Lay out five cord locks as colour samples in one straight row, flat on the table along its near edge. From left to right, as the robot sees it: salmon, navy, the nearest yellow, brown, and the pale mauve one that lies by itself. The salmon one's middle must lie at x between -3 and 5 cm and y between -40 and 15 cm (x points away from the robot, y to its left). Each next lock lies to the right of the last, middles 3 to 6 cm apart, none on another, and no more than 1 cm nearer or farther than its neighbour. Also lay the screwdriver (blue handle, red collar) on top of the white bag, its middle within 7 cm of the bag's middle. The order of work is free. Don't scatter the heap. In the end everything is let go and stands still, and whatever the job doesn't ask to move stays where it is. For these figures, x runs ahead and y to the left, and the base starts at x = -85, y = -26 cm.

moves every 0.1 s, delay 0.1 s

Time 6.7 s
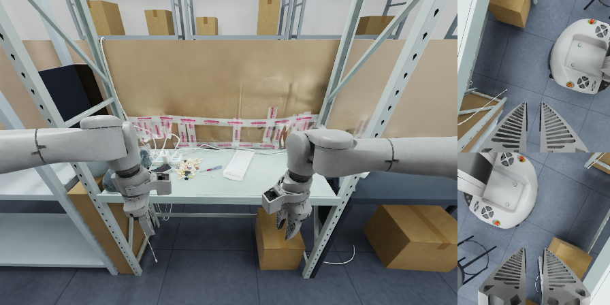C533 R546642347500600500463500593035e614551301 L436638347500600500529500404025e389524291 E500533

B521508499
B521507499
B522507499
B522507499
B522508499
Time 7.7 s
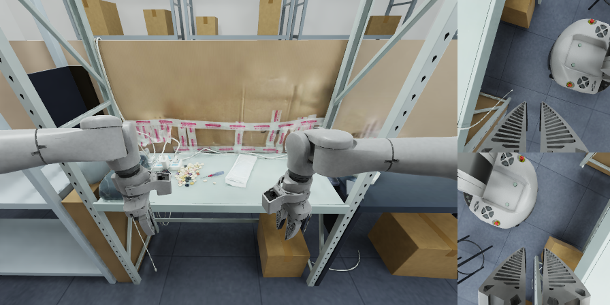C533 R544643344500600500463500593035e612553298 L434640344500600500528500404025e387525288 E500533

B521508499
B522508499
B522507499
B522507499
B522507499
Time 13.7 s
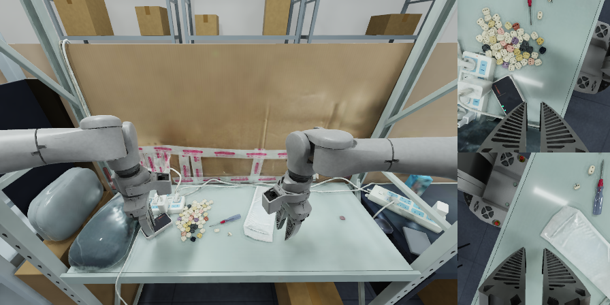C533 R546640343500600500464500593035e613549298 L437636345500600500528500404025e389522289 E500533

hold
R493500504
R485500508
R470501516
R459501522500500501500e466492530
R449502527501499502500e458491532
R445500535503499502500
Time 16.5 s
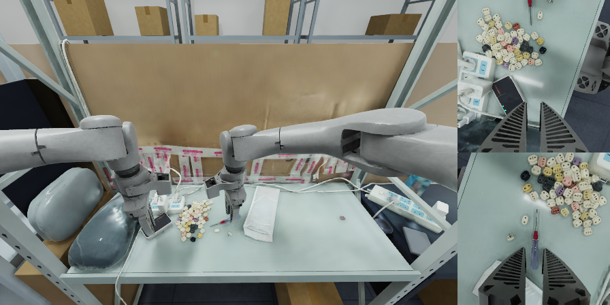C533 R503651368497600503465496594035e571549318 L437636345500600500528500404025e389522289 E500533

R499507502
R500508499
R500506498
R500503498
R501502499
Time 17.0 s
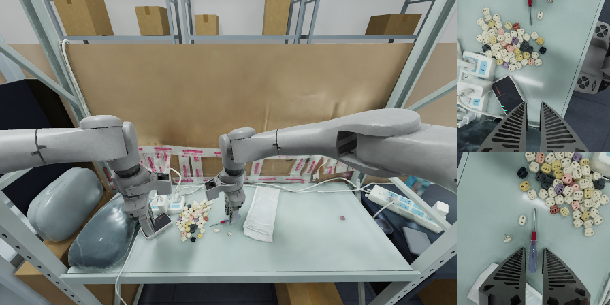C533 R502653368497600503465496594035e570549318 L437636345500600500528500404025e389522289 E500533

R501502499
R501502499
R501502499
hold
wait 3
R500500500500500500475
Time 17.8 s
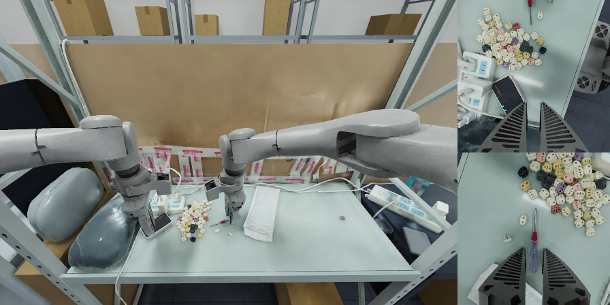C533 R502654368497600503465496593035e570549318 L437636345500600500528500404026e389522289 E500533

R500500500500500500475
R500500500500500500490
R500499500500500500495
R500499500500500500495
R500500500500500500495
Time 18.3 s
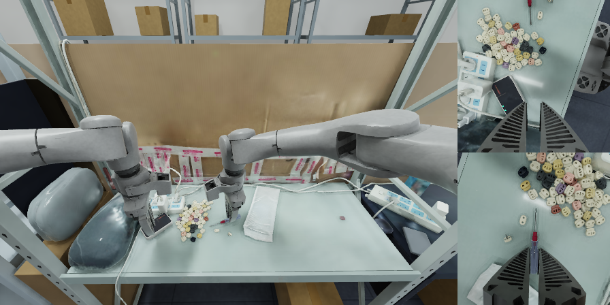C533 R502654368497600503465496593016e571549318 L437636345500600500528500404026e389522289 E500533

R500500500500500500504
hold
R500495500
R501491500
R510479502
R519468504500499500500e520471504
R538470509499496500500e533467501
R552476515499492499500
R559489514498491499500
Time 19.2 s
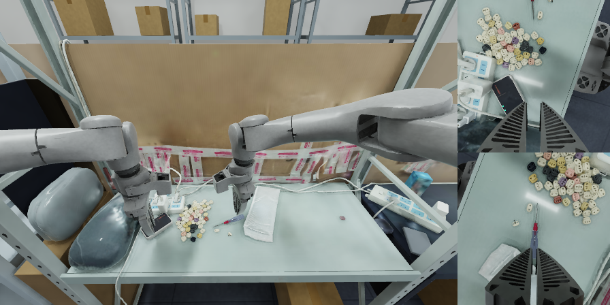C533 R513645369498600502460497591008e578541319 L437636345500600500528500404026e389522289 E500533

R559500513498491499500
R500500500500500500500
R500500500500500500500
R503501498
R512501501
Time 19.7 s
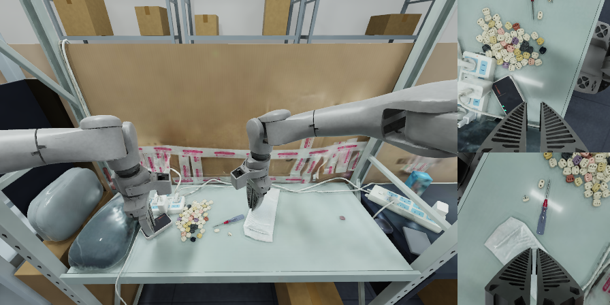C533 R525644372499600500452499588009e587538317 L437636345500600500528500404026e389522289 E500533

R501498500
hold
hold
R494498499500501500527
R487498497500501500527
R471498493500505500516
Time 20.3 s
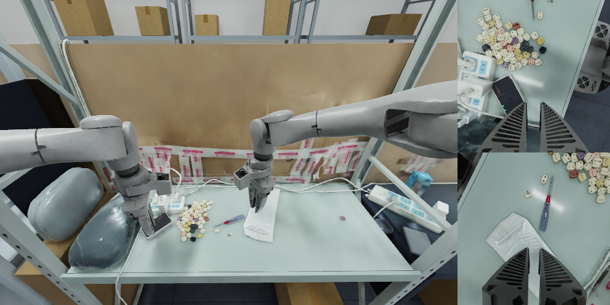C533 R526644372499600500452500588026e586538317 L437636345500600500528500404026e389522289 E500533

R460498490500509500500e468497509
R457503489500509499500e463499509
R461505492500508498500
R473508494500505499500
R484511495
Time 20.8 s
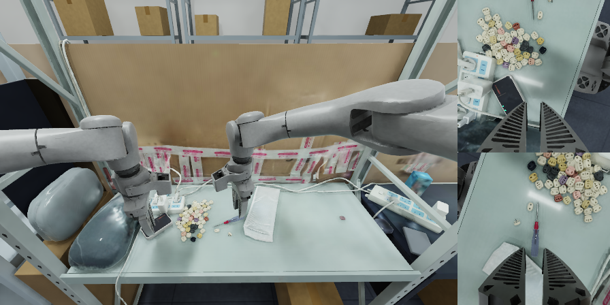C533 R509645369501600500463500593035e574538320 L437636345500600500528500404026e389522289 E500533

R493508497
R496503498
hold
hold
hold
hold
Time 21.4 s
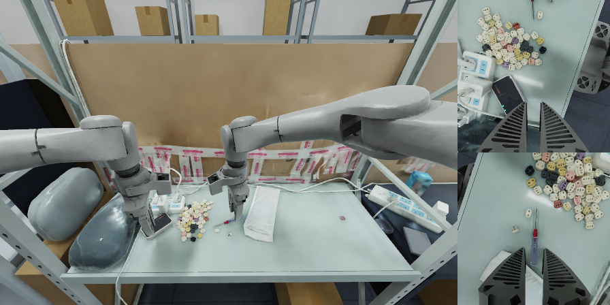C533 R506647368501600500463500593035e570541320 L437636345500600500528500404026e389522289 E500533

R499507500500502501500
R498513500
R500516499
R500515499
R500511499
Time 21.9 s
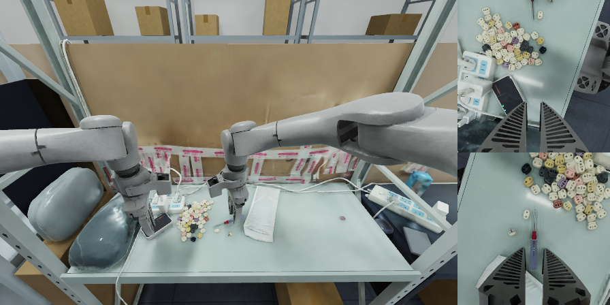C533 R506651368500600500466500594035e570543320 L437636345500600500528500404026e389522289 E500533

R501509499
R501505500
R501503500
hold
Re501495501
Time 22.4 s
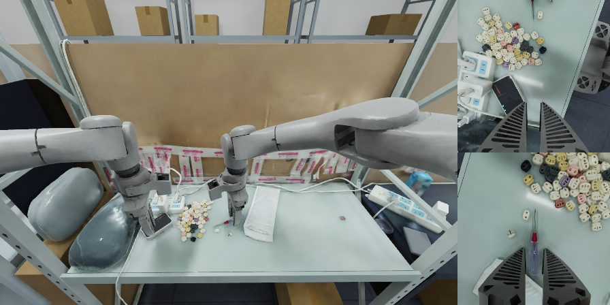C533 R505654367499600500466500594035e569545320 L437636345500600500528500404026e389522289 E500533

Re501495501
R499497502
hold
hold
R500499500500500500475
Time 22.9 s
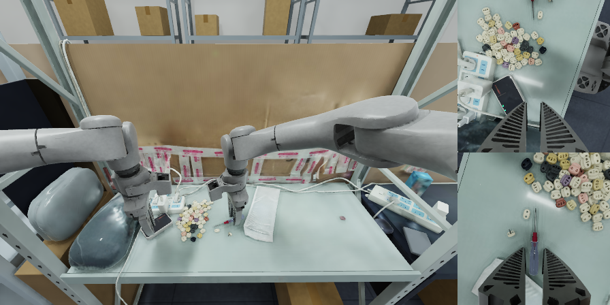C533 R506654368500600500465500594035e569544320 L437636345500600500528500404026e389522289 E500533

R500500500500500500475
R501501499500500500489
hold
R501495499
R502489500
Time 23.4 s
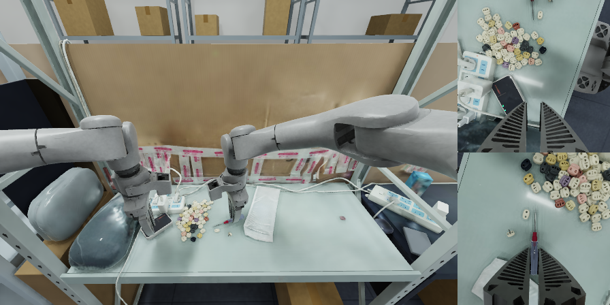C533 R506654368500600500465500594015e570543320 L437636345500600500528500404026e389522289 E500533

R516475504500499500505
R529465507500497500500
R550473513500492500500
R564486517501488500500
R559501514501491500500e540488489
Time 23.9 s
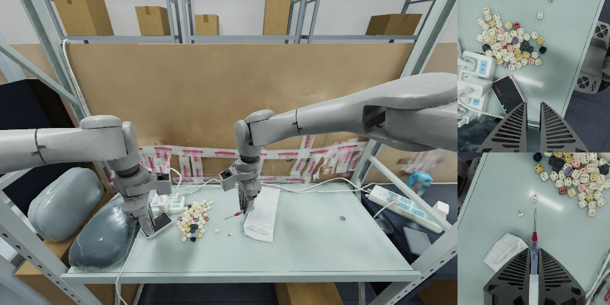C533 R519644370500600500457500590015e580535319 L437636345500600500528500404026e389522289 E500533

R546510511500494501500e528495490
R527512508500496501500
R516511506
R506510502
R504509501
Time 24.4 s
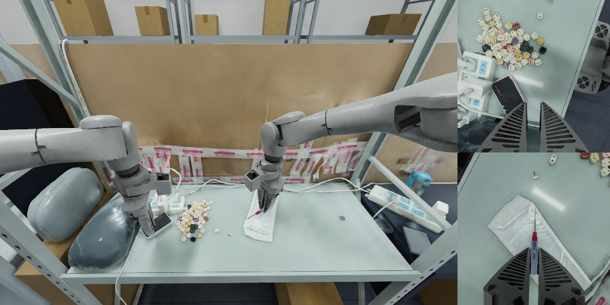C533 R536648374499600500450500586015e591534316 L437636345500600500528500404026e389522289 E500533

R502506500
R501503500
hold
hold
hold
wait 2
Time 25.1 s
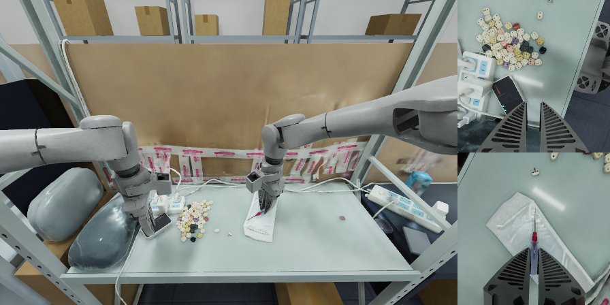C533 R536650375499600500450500587015e591535316 L437636345500600500528500404026e389522289 E500533

hold
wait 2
R500500500500500500521
R500500500500500500521
R500494500500500500514
R500489500
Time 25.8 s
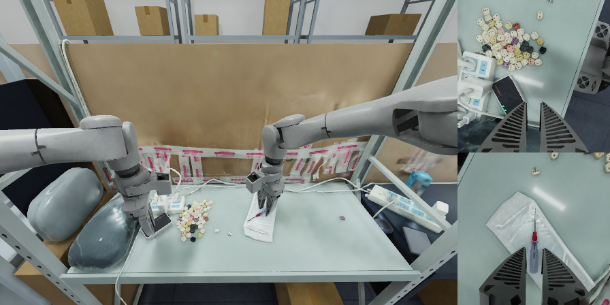C533 R537650374499600500450500586033e592535315 L437636345500600500528500404026e389522289 E500533

R517480499
R533475499
R555480500501502500500e535479482
R566488500e539484476
R569492501501503501500
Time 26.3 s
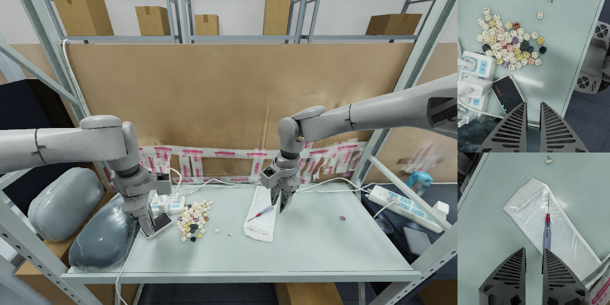C533 R552643373500600500450500587034e602529311 L437636345500600500528500404026e389522289 E500533

R570495500500503501500
R571499498500503500500
R572501498500504500500
R571503498500504500500
R572505498
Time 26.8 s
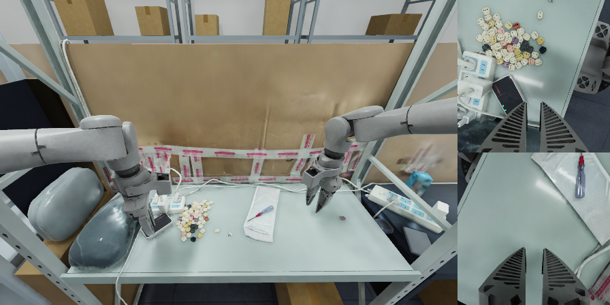C533 R587643373500600500453500589034e616529299 L437636345500600500528500404026e389522289 E500533

R565507497
R558509496500502501500
R540508497
R527508497
R512505498
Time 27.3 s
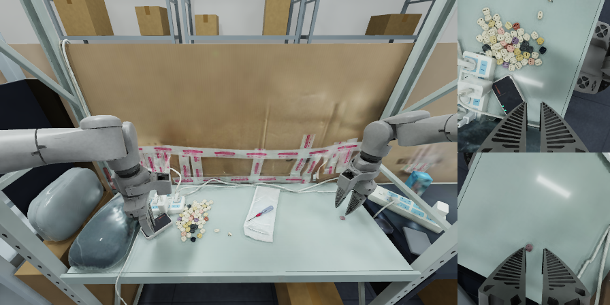C533 R614647372499600500456499590034e621533293 L437636345500600500528500404026e389522289 E500533

R504502499
hold
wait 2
R497505497
R495512493
R498516493
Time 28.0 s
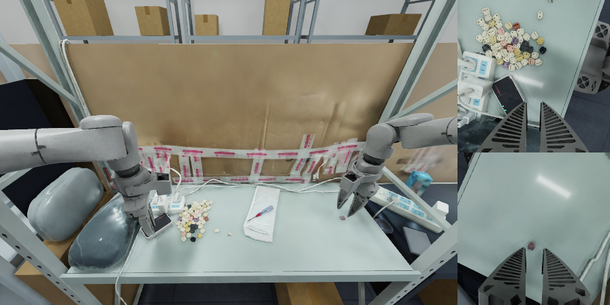C533 R615649371499600500455499589034e621534292 L437636345500600500528500404026e389522289 E500533

R500516496
R501512498
R502509499
R502504500
R502502500
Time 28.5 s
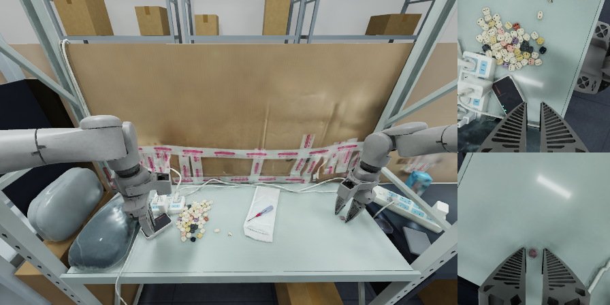C533 R614654370499600500455499590034e621536292 L437636345500600500528500404026e389522289 E500533

hold
hold
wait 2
R501500500500501499477 L502500501500499500500
R501500500500501499477 L504500501500498500500
R500499499500500500490 L507501501500496500500
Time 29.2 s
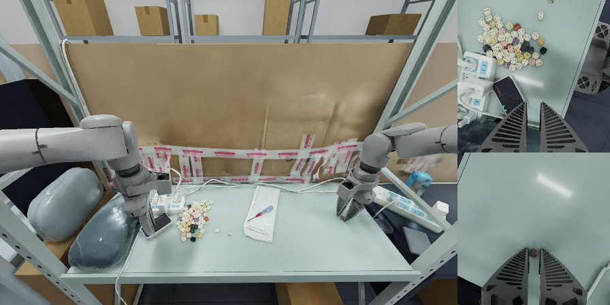C533 R614655370499600500456500590019e621536292 L437636345500600500529500404026e390522289 E500533

R500499500500500500495 L508503500500496500500
R499494499500500500495 L508504500499495500500e507498510
R497490499500500500495 L509504500499495500500e509491511
R484481495500500500505 L509500506501494501500
R470475490 L509498508501494501500
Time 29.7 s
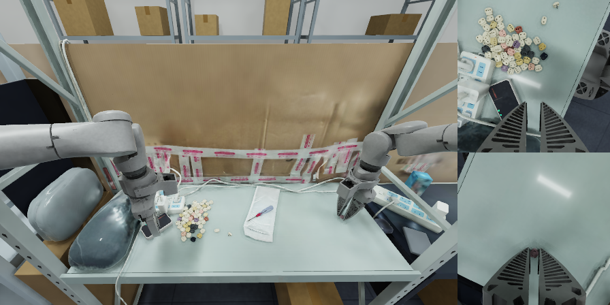C533 R613653369499600500456500590017e622534292 L441638344501600499536498407026e393521293 E500533

R453474487501499500500 L509495512502494501500
R443477484 L511497510502494500500
R438482482500498500500 L511499509502494500500
R437486480500497500500 L510501507501493501500
R435490480500497500500 L510501505500493501500e515491512
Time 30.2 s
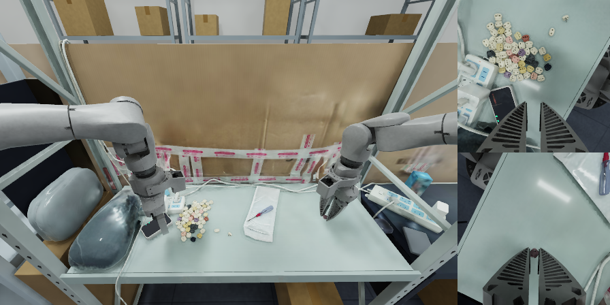C533 R588643361500600500454500589017e623527290 L447639347501600500547500412026e399515299 E500533

R433492481500497500500 L511500507501493501500
R434495481501496500500 L513500508501493500500
R434497479500496500500 L512503504500493500500
R434500477500497500500 L511504502500494500500
R435502477500496500500 L511504502500494500500e516490510
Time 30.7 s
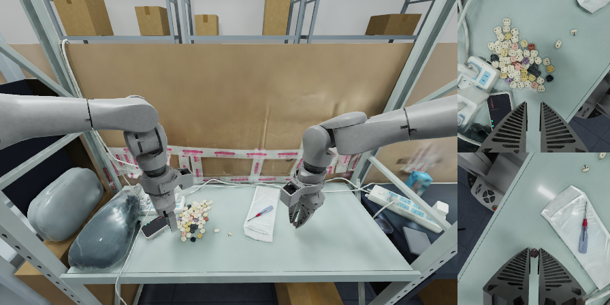C533 R555640351500600500449499586017e615524299 L453639349500600501558500418026e404513304 E500533

R436505475499496500500 L511504503499494500500e518485510
R435506476499497499500 L512496512502494500500
R436509475499497499500 L512497509502494500500
R436511474e452525525 L510501505501495500500
R437515475e449531521 L509502505500495500500e517486507
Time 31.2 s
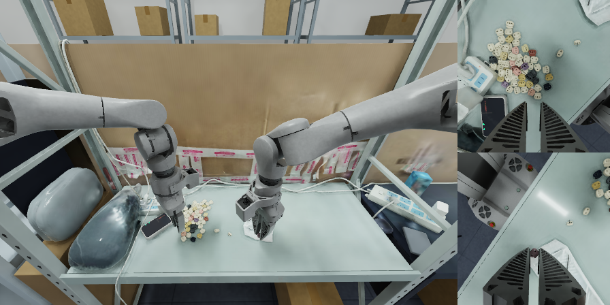C533 R523642342499600501444499583017e596527314 L458641350500600500566500425026e411510308 E500533

R440521473 L508501503500495500500e518483506
R451522478 L510495509502497500500
R462521483 L508497508502498500500
R477517489 L504500503
R487513492 L502500501e508491501
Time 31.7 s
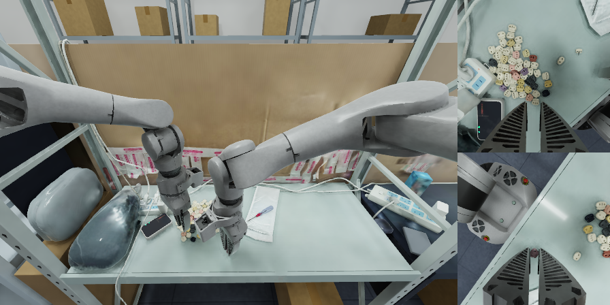C533 R499650333500600500444500583017e575539320 L461642351500600500571500429026e416506311 E500533

R494509496 Le508489501
R497507498 L504496503
R499504499 L503497501
L502499499
L500500498
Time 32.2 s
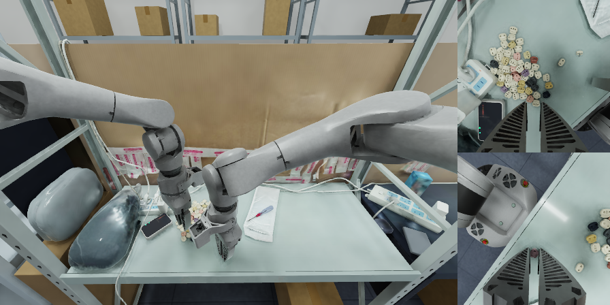C533 R497654332500600500444500583017e572542320 L461642352500600501571501430026e418504311 E500533

hold
hold
hold
R501500500500500500535
R500499500500500500535
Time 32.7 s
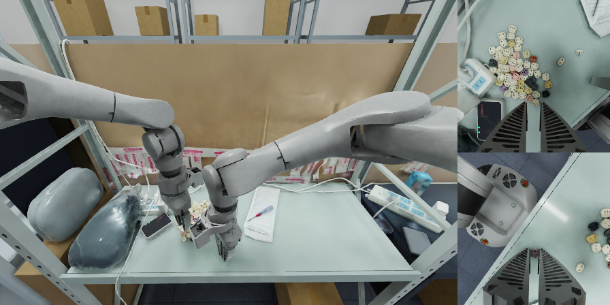C533 R497654332500600500444500583023e572542320 L461642351500600500571500430026e418503311 E500533

R501495500500500500522 L502500500
R501491500 L503501500
R511477502 L505502501e510493502
R520466503 L506503501e512493503
R538465507 L511500504
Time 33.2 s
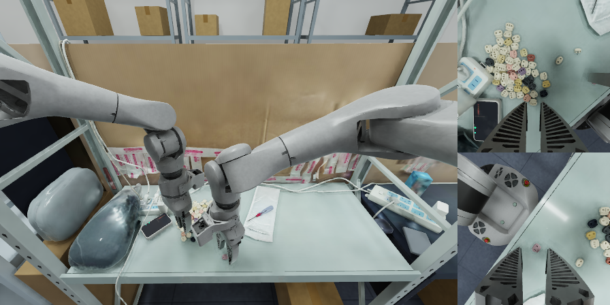C533 R500649332500600500444500583050e576539319 L462643350500600500571500430026e420503312 E500533

R551468509 L511502503
R560475510 L512506501
R561479512 L514508500
R562484511 L514509500
R562487511 L514509500
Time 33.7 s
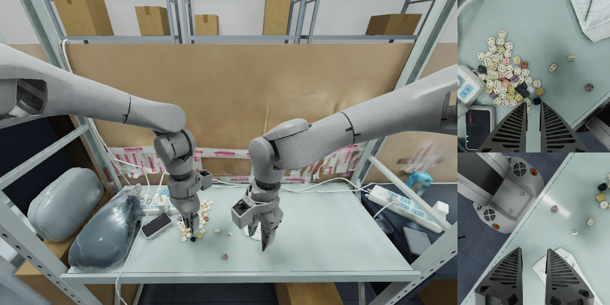C533 R527638336501600500444501583050e599527312 L469645350500600500571500430026e425503314 E500533

R556489510 L512509500
R549490509 L510508501
R535493507 L506507501
R523495505 L504507501
R511496503 L503506501
